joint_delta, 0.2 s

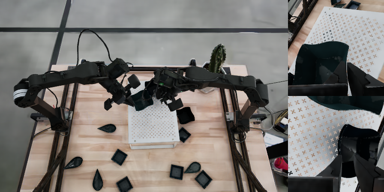R joints -9 101 98 -61 11 -42, 103 -49 231, 27 39 -88, 81 41 43, 14. L joints 19 87 77 -48 32 75, 32 78 246, -35 -62 -70, -50 76 -42, 0. Camera -305 24 1040, 43 0 -90, 1 -100 0

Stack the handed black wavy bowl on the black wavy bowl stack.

R471462474528425426504 L501516520509480461499
